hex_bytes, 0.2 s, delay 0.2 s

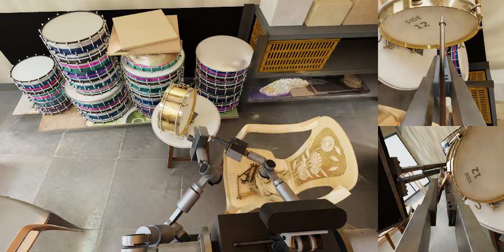R 137 958 611, -87 -2 49, 40 53 74, 8. L 41 953 664, -10 36 93, 25 -89 38, 5. Camera 1328, 1 81 58, 100 -1 0

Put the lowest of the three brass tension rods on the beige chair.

804802820800800800FFF800800800800800800FFF
